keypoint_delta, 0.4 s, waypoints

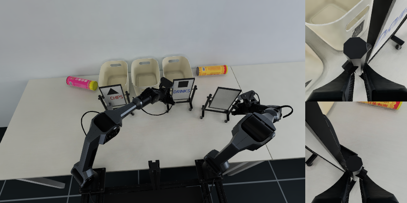R 445 797 482, -25 74 63, 93 0 37, 14. L 67 806 561, 42 77 48, 76 0 -65, 13. Camera 941, -2 84 55, 100 3 0

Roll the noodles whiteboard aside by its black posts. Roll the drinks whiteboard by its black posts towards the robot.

R503505501509501500483502490 L502504497490500508510500491
